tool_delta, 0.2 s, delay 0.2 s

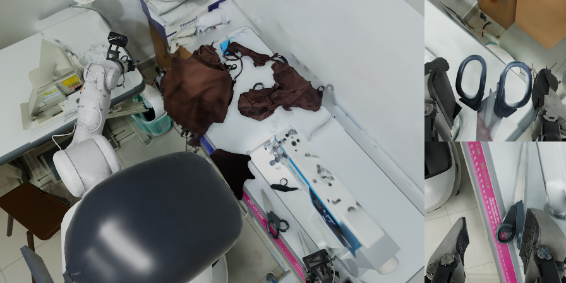R 316 1033 -52, -20 84 50, 93 0 36, 50. L -354 1073 751, 13 66 74, 96 9 -25, 72. Camera 1167, 0 94 34, 100 0 0

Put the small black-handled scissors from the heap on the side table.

R500500500500500500501 L457472547506498495478
